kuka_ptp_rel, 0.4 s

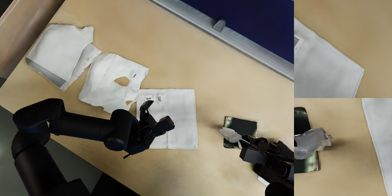R joints -32 -53 36 -123 26 35 86, 447 -189 195, 18 23 -96, 94 24 23, 9. L joints -38 65 -68 -138 88 39 66, 373 171 132, 65 -4 -75, -37 -89 -27, 106. Camera 296 193 1015, 11 6 -99, 52 -86 0

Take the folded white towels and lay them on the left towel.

R: PTP_REL {A1 -8.40, A2 3.38, A3 7.35, A4 -0.09, A5 -1.47, A6 -2.04, A7 2.38}
R: GRIP(0.0)
L: PTP_REL {A1 1.78, A2 1.74, A3 -4.30, A4 -4.87, A5 -21.50, A6 -1.96, A7 -12.07}
L: GRIP(105.5)
